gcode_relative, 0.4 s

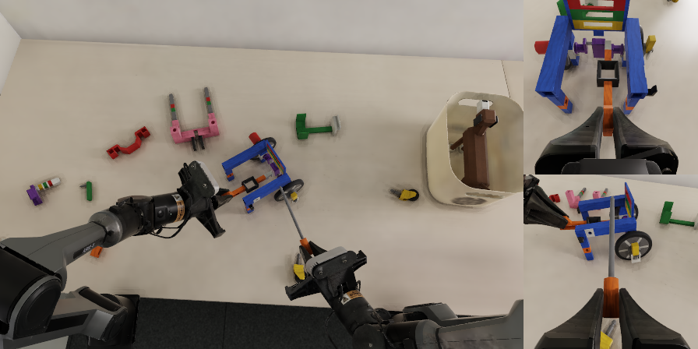R 140 -87 128, 73 43 -53, 46 -88 -8, 13. L 254 92 94, 42 -60 -68, -82 -57 -1, 9. Camera -3 0 878, 37 2 -93, 6 -100 0

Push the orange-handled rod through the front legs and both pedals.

T1 G91 G1 X-25.0 Y6.4 Z-73.3 A-11.5 B5.7 C2.5 S0.0
T2 G91 G1 X0.0 Y0.0 Z0.0 A0.0 B0.0 C0.0 S0.0
